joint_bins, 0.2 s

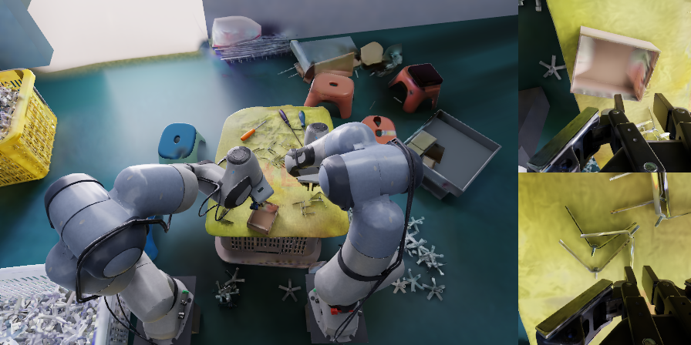R joints 19 13 -12 -141 1 143 13, 432 -260 42, -17 -5 -98, 12 99 -7, 15. L joints -48 -8 1 -150 -11 153 63, 319 -43 158, 7 -19 -98, 98 -16 10, 36. Camera -190 -26 1188, 52 -1 -85, -2 -100 0

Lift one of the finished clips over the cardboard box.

126 128 130 128 127 128 128 44 128 128 128 128 128 128 128 103
